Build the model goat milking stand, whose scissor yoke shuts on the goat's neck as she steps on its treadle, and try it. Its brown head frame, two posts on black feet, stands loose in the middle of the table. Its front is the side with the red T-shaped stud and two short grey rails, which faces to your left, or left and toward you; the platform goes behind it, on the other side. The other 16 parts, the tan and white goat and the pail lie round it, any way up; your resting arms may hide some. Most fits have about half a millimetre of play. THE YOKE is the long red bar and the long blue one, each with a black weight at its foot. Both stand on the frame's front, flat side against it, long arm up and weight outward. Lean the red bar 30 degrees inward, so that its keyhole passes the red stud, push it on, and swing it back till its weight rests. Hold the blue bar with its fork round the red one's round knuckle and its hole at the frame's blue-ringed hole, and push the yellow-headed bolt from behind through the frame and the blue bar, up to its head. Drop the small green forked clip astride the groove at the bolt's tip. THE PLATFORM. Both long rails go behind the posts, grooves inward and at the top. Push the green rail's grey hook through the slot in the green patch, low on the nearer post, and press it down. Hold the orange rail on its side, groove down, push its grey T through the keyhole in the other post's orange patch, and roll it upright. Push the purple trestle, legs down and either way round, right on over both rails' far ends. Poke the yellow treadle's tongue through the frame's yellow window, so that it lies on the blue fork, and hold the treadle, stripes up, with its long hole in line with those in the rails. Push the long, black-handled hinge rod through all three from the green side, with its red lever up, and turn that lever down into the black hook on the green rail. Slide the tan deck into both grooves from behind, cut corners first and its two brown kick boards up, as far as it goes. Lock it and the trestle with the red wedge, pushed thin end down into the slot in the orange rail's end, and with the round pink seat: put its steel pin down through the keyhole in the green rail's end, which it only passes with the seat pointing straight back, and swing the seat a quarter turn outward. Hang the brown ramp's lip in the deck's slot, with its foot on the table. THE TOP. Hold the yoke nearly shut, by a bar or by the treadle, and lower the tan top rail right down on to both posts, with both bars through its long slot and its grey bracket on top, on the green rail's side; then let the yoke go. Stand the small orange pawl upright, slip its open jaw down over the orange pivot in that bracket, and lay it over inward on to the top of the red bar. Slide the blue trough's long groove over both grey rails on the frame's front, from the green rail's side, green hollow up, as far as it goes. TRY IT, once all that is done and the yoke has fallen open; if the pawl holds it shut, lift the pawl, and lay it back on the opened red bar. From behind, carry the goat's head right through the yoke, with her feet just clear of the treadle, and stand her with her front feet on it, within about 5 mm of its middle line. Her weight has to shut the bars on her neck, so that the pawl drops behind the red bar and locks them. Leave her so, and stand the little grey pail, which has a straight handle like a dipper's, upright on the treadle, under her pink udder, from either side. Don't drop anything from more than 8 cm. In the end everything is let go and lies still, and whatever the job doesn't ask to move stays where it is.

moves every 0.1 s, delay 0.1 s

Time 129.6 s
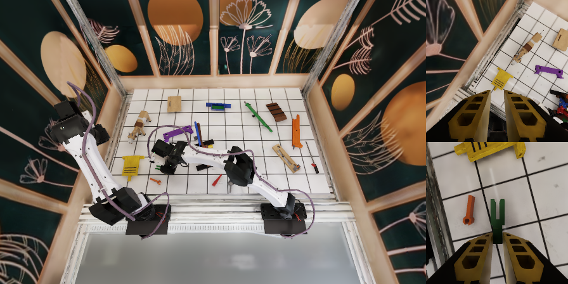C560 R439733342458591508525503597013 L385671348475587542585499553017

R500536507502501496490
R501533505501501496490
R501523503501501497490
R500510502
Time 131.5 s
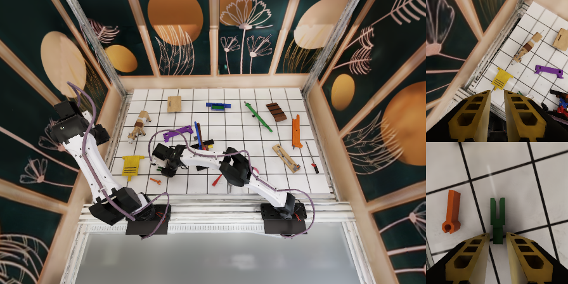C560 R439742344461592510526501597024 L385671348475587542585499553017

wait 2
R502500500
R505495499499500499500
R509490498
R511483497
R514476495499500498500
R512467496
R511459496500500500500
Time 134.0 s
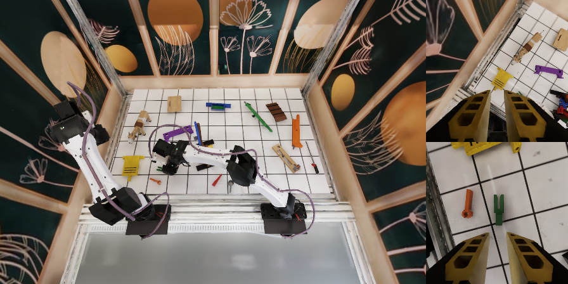C560 R443731343461592510526501597024 L385671348475587542585499553017

R500504501
R500504501
R500504501
R500504501
R504491497499499498500 L505506504496510504500
R508478493498498497500 L511511509492520507500
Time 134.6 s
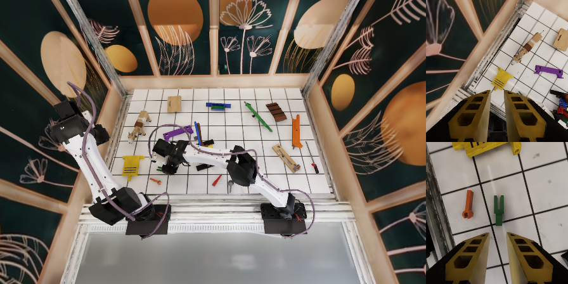C560 R443731343461592510525500597024 L385671348475587542585499553017

R511452493499491503500 L521521514487532510500
R515433494500485510500 L529527519484541511500
R524420507503479518493 L533533518482545512508
R529410520505476525493 L533534516481546512508
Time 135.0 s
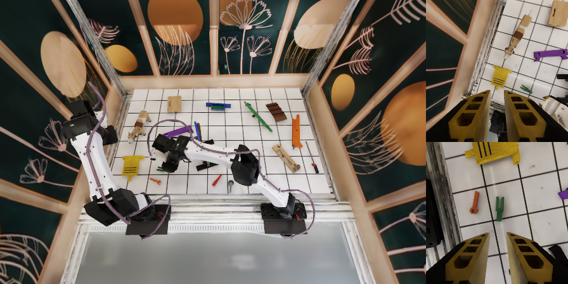C560 R445721343458591507518500598023 L393677352482590540597508524019

R533416532509474528492 L534535513482546513509
R531426537512473530495 L534535511483546513505
R534439532515471528494 L535536507483546513507
R537443527517470528500 L535536505484547513505
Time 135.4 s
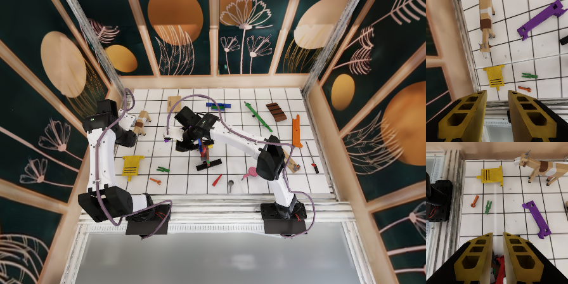C560 R457698355441580506503495600014 L405687356490594532597517481029

R544448521518469527500 L534536501484547513507
R552450518519470526500 L534536498484547513500
R560466511513471524500 L533536495485547513500
R565481504507471522500 L532537492485547513500
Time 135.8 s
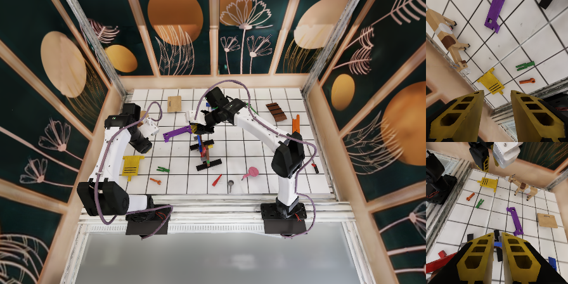C560 R476684371424564502483477596010 L420699357493597521570520431038

R561509497494476518500 L530538488486547513500
R555530493482480515500 L529538487486548513500
R539555495476486511500 L527540485487548513500
R527574502473491509500 L525541484487548513500
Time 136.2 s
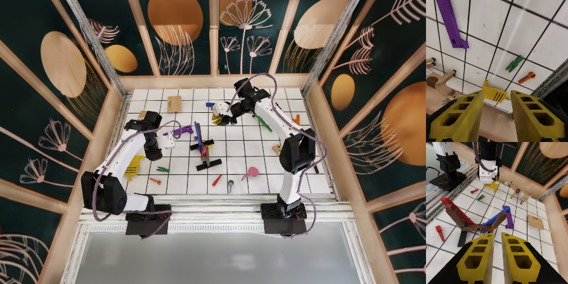C560 R497685379416553491472471592010 L432711353491599513528515405038

R517582503477495508500 L520544482488544512500
R511582503483498508500 L516545480488540512500
R503575496487499507500 L507540481490528510500
R495568495491500507500 L500534483491518508500
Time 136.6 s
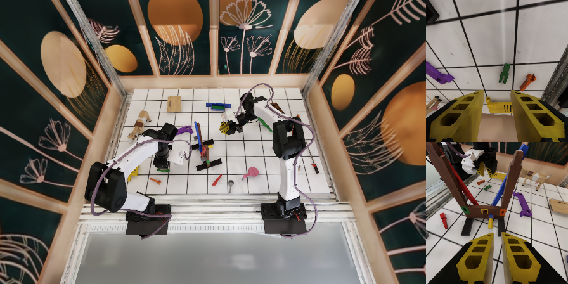C560 R505713383415549479470490595010 L440725347487599508485506401038

R488550486491500506500 L495520488493509506500
R485534479490499505500 L494511489494505505500
R487516481491499505500 L495505491495503505500
R487507484492499505500 L494504490494503505500
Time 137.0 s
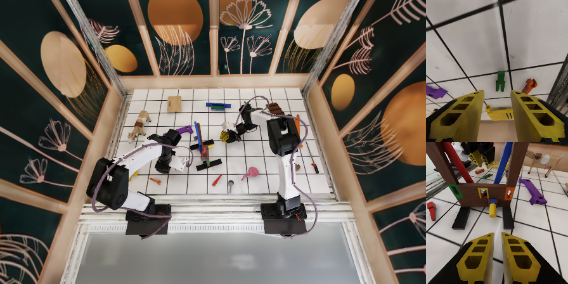C560 R506729382415548478471494596010 L441731345485599506477502403038

R490505486492499505500 L494503489494503505500
R493504486491499504500 L494503489494503505500
R494504485491499504500 L494503489494503505500
R494504485490499504500 L494503489494503505500
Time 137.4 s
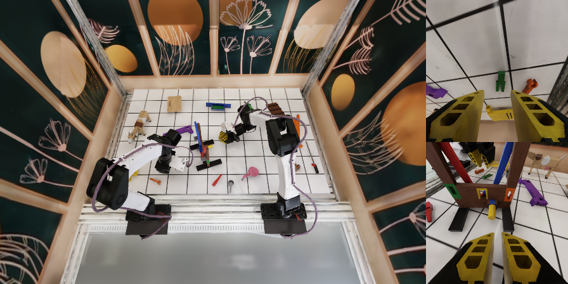C560 R504729381415547478471493595010 L441731345485599506477502403038

R494504486491499504500 L495503489494502504500
R496503490494499503500 L495502489495502503500
R498500495497500502500 L496501491496501503500
L497501493497501502500
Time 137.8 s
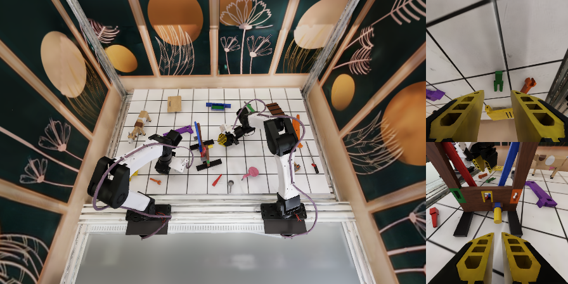C560 R502731378414543474470499595010 L440732344482598504475499403038

L498500496
hold
hold
hold
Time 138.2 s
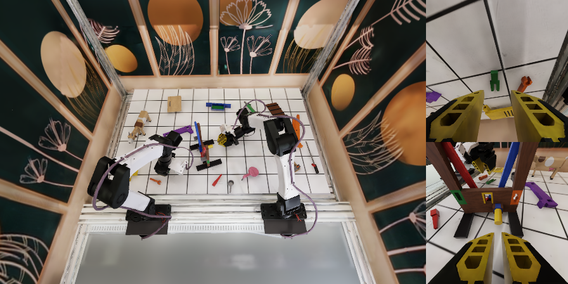C560 R502731377413542473471500596010 L439732342481598502474497404038

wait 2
L504504508503500499500
L507508515506500498500
L505516514505500498500
L503522513505501498500
L502519511504500498500
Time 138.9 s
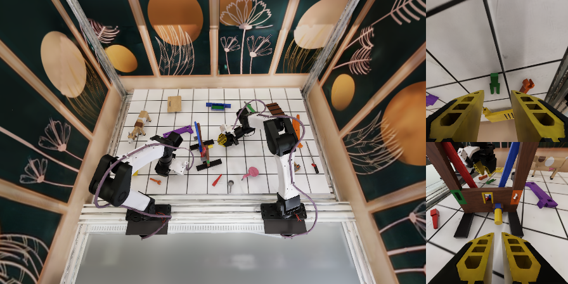C560 R502731377413542473471500596010 L439735342480598501474496404038

L502513510504500498500
L503508513505500498500
L502508512505500498500
L501508510504499498500
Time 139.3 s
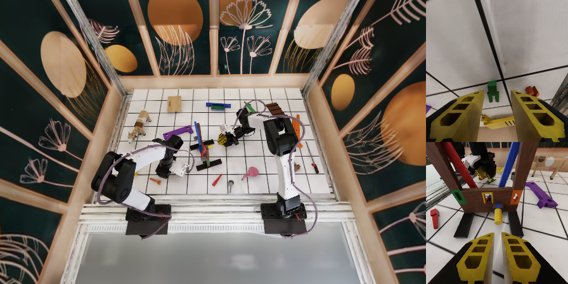C560 R502731377413542473471500596010 L439740342480598501472495404038

L500506508503499499500
L501504509503499499500
L502502509504499498500
L502501509504499498500
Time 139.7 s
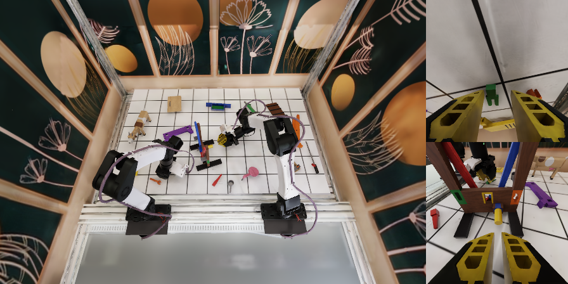C560 R502731377413542473471500596010 L438741342479598500472494404038

L502501509504499498500
L502500510504499498500
L502500509504499498500
L502500508503499499500
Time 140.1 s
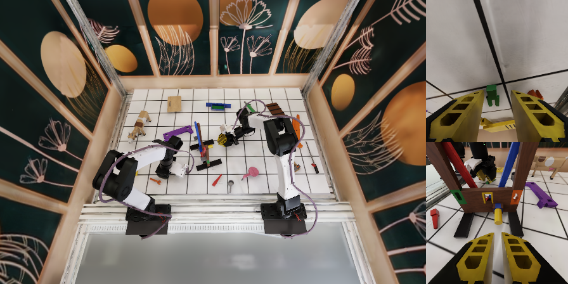C560 R502731377413542473471500596010 L438742342480598501473495404038

L502500505
L502500503
L501500502
hold
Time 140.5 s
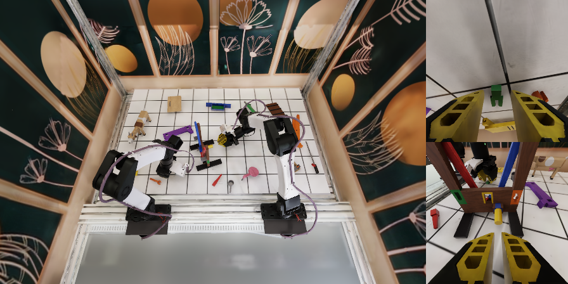C560 R502731377413542473471500596010 L439742343481598503473497404038

hold
hold
hold
hold
L501499501501500499462
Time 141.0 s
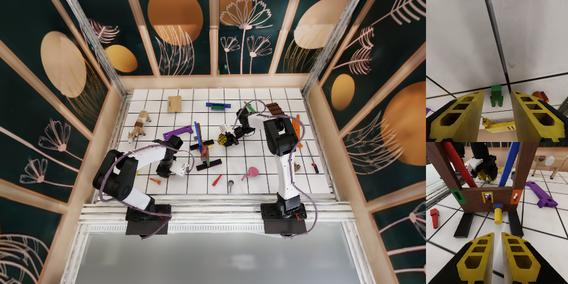C560 R502731377413542473471500596010 L439742344480598503473497404038

L501498501501500499462
L501499501501500499486
L501499501501500499488
L501499501501500499488
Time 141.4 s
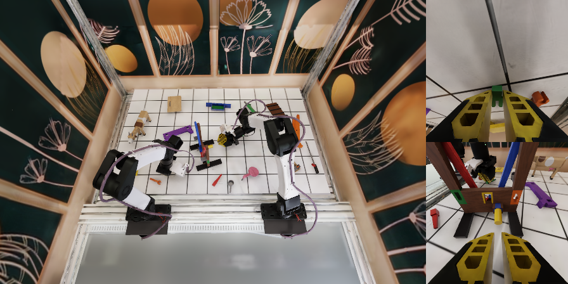C560 R502730378413542474471499596010 L439742344480598503473497404013

L501499501500500500488
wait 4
L498492496498500501490
L496486491496500502490
L498477495498500501490
L500471500501500499490
L500476500
L499486496
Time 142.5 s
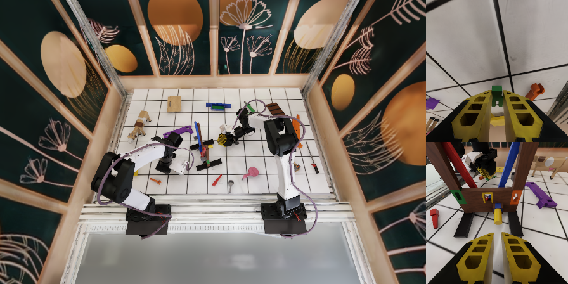C560 R502730378413542474471499596010 L440736345481598505473500404013

L497495492497500501490
L496497491496500501490
L497497493497500501490
L498497494
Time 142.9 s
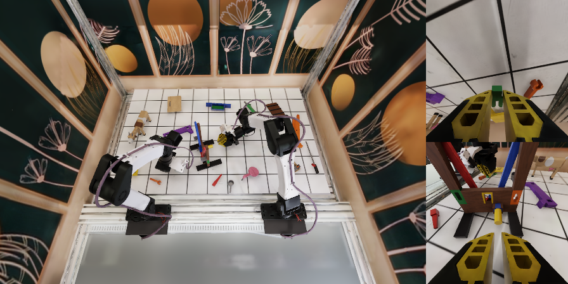C560 R502730378413542474471499596010 L439734345481598505473500404013

L498497495
L499498498
L500498499
hold
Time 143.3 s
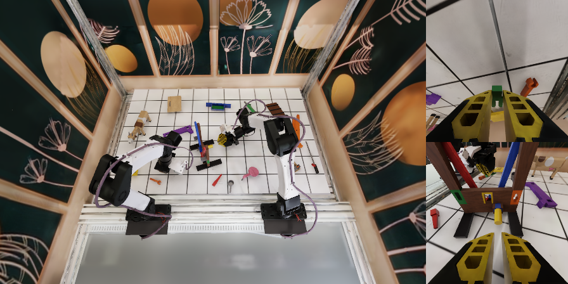C560 R502730378413542474471499596010 L439734344480598503473497404013

hold
hold
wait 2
L509488503501496494490
L518476505501491488490
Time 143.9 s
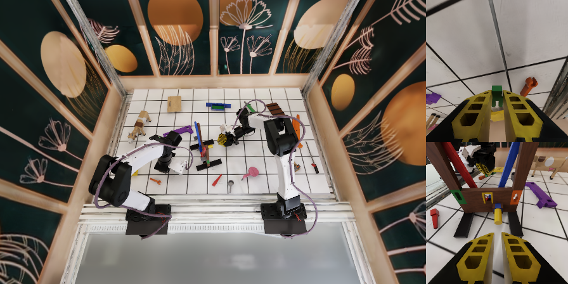C560 R502730378413542474471499596010 L439733344481598503473498404013

L537473521507483473490
L552478533512477461490
L555488536511476456490
L558492541512477453490
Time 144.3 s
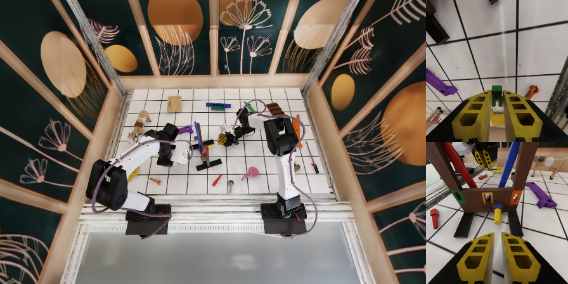C560 R502730378413542474471499596010 L448725350502600509489509401013

L556490541511480452490
L553488538509482450490
L548478534508486449490
L545469533509489447490
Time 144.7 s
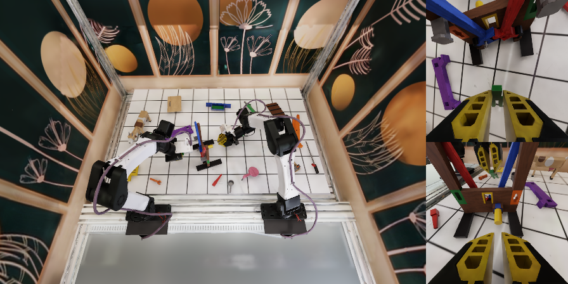C560 R502730378413542474471499596010 L460724359539590520518514403013

L540458527509494446490
L536450522510499446490
L531448514511505448490
L527449506512510450490
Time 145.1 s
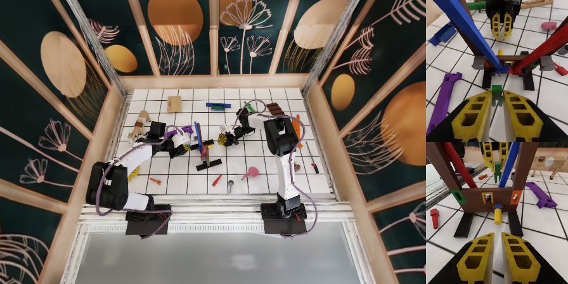C560 R502730378413542474471499596010 L469716366572563530535505407013

L523468504514511461490
L520486505515509473490
L517507502510507485490
L514517497505505492490
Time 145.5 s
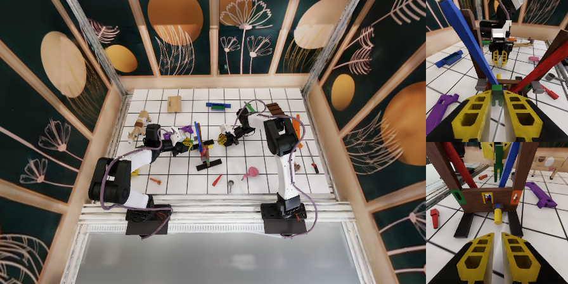C560 R502730378413542474471499596010 L473711368589534531534498406013

L510510497505504495490
L509503496505504496490
L507499496505504496490
L506499496504504496490
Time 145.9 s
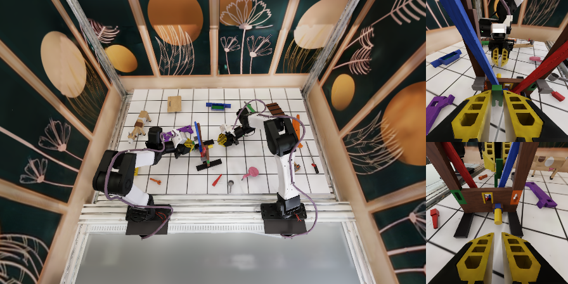C560 R502730378413542474471499596010 L475715369590531531533498406013

L506501494503504497490
L506502494502504497490
L505501495502503497490
L503498498503502498490
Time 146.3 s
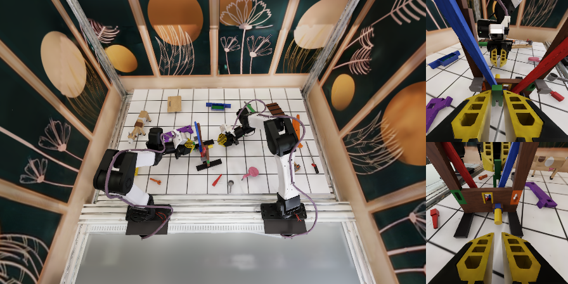C560 R502730378413542474471499596010 L475715368591530530532498405013

L502496500504501499490
L501495501503501499490
L500498501
hold
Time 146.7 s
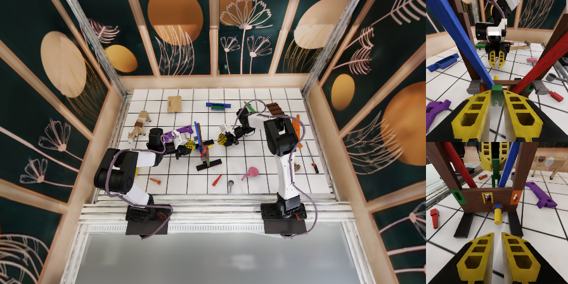C560 R502730378413542474471499596010 L476715368592527529530500405013

hold
hold
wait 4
R495504501 L501500504503499499490
R491508502501500499500 L503499507505499498490
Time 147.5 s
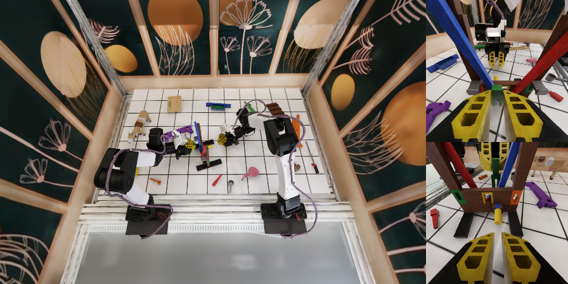C560 R502730378413542474471499596010 L476714368592527528529500404013

R488511501 L504503507504499497490
R486515497 L504506506503499497490
R488514495 L505506503501500499490
R491512495498500498500 L507503501
